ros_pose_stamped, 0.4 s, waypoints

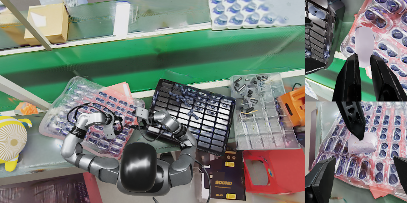R 244 78 189, 1 89 -45, 98 -9 -16, 69. L 243 144 177, 16 -38 -91, -8 91 -40, 14. Camera 42 -28 1139, 30 1 -95, 3 -100 0
right_pose: {position: {x: 0.2436, y: 0.0779, z: 0.1892}, orientation: {x: -0.657, y: -0.544, z: -0.336, w: 0.399}}
right_gripper: {position: 0.0695}
left_pose: {position: {x: 0.2426, y: 0.1436, z: 0.1770}, orientation: {x: -0.056, y: 0.976, z: -0.200, w: 0.071}}
left_gripper: {position: 0.0143}

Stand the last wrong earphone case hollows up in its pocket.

right_pose: {position: {x: 0.2432, y: 0.0780, z: 0.1894}, orientation: {x: -0.656, y: -0.545, z: -0.336, w: 0.400}}
right_gripper: {position: 0.0698}
left_pose: {position: {x: 0.2428, y: 0.1289, z: 0.1894}, orientation: {x: -0.010, y: 0.971, z: -0.228, w: 0.064}}
left_gripper: {position: 0.0098}
